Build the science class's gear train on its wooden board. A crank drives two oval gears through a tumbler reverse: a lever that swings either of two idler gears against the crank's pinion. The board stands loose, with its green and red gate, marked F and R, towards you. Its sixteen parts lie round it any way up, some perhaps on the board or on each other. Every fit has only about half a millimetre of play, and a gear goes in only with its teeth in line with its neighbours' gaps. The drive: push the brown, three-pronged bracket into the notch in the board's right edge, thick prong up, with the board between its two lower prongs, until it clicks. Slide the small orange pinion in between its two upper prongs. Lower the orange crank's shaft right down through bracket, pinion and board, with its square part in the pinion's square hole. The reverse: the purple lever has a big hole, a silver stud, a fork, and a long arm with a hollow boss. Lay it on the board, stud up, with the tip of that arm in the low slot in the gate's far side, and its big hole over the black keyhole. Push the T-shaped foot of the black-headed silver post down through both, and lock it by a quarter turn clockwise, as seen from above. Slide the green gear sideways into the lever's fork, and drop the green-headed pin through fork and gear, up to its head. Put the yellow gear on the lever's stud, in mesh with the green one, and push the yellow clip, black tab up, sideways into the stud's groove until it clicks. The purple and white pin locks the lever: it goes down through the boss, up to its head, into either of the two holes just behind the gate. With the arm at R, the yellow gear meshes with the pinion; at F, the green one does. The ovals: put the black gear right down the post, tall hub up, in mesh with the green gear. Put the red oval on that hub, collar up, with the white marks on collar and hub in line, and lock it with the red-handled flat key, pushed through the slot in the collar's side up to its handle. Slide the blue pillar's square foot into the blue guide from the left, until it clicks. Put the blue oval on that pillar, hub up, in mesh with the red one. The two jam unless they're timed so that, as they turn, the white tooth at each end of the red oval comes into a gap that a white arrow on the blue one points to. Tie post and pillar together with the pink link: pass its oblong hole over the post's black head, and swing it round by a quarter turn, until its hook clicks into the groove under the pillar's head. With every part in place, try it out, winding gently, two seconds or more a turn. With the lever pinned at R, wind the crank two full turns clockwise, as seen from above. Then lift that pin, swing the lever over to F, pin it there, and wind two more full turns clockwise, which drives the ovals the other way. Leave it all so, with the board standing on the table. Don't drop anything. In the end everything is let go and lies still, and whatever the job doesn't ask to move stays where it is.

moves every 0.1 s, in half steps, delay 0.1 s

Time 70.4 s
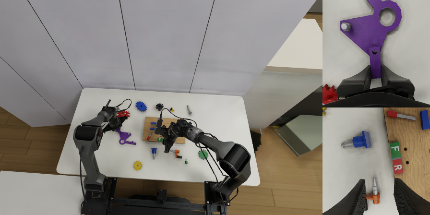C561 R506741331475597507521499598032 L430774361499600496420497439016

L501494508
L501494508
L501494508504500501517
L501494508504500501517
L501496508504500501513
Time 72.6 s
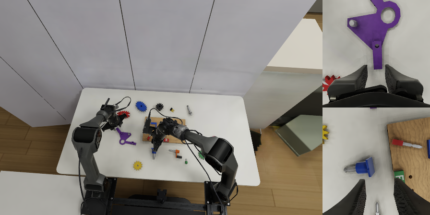C561 R490746333476597504519501598032 L430769363499600499421499439032

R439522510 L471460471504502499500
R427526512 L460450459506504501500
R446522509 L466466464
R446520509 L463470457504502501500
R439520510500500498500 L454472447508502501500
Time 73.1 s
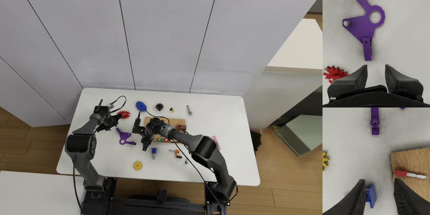C561 R477750335476597504519501598032 L425760358499600505421502439032

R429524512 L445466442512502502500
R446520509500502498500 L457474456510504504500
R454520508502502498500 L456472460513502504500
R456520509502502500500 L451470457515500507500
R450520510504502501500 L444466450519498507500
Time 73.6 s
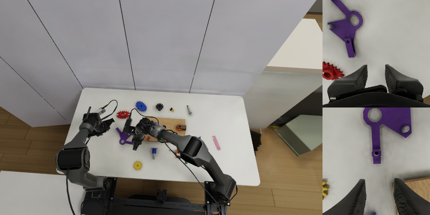C561 R464755337475597505520500598032 L416753348497599512421505440032

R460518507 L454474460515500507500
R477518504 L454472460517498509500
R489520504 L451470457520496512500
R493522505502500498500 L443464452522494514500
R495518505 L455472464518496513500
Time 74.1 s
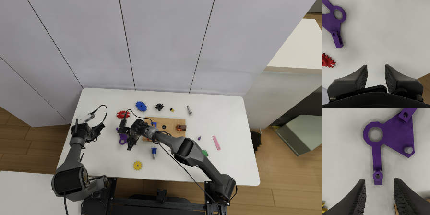C561 R457759338474596506521500598032 L405745339491596525422509438032

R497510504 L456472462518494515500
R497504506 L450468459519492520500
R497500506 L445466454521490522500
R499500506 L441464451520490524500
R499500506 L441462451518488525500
